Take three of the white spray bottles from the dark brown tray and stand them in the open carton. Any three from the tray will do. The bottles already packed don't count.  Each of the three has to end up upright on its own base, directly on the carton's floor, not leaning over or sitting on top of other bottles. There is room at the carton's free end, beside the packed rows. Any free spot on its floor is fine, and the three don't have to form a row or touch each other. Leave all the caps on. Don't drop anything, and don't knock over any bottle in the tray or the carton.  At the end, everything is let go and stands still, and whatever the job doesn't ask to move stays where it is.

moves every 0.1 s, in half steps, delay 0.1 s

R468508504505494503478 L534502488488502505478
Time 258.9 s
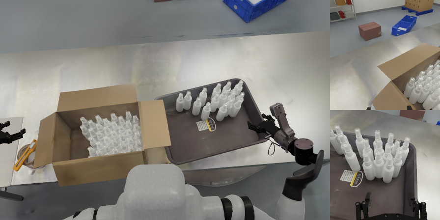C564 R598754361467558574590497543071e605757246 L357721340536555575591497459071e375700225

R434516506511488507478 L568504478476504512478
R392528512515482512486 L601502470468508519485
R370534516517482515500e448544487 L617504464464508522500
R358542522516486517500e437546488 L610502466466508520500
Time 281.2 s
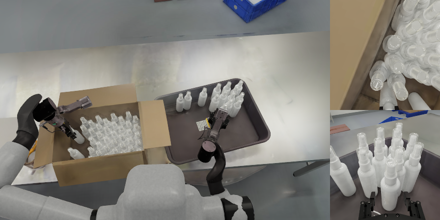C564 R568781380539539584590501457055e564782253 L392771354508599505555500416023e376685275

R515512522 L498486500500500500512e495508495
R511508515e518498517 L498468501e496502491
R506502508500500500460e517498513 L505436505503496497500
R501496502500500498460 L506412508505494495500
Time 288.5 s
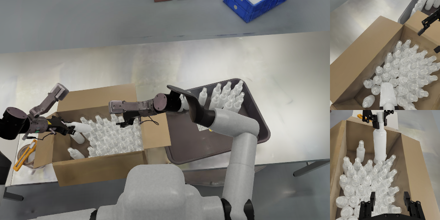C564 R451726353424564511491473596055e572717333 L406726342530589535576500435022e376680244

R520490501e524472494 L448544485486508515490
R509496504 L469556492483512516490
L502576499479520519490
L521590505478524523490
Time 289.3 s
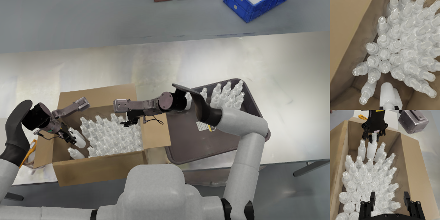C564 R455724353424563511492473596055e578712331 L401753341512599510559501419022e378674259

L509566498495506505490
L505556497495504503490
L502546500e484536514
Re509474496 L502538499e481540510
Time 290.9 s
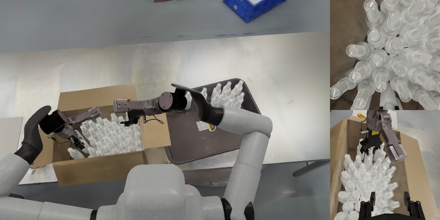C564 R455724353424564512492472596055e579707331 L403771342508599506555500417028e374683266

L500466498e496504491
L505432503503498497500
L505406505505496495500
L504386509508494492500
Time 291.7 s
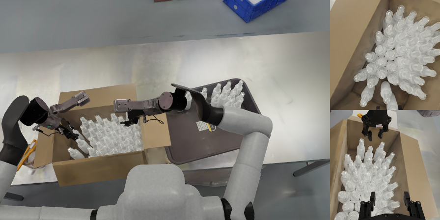C564 R455724353424564512492472596055e579707331 L406740343519597513559499419035e376679258

L493486502
L496502499
L499502498
hold
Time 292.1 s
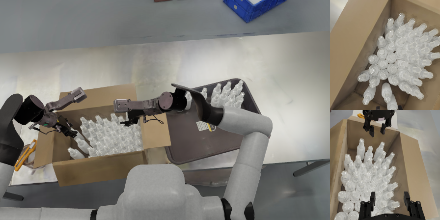C564 R455724353424564512492472596055e579707331 L406736343519597515560500420035e377676257

hold
hold
hold
hold
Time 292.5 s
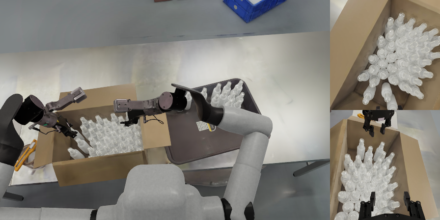C564 R455724353424564512492472596055e579707331 L406736343519597515560500420035e377676257

hold
hold
hold
hold
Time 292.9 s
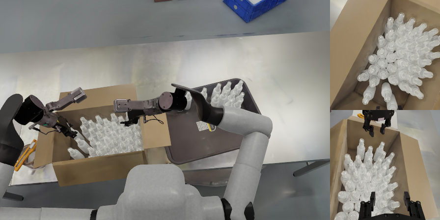C564 R455724353424564512492472596055e579707331 L406736343519597515560500420035e377676257

hold
hold
hold
hold
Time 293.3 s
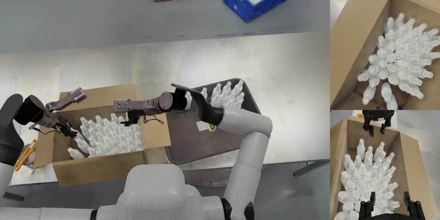C564 R455724353424564512492472596055e579707331 L406736343519597515560500420035e377676257

done
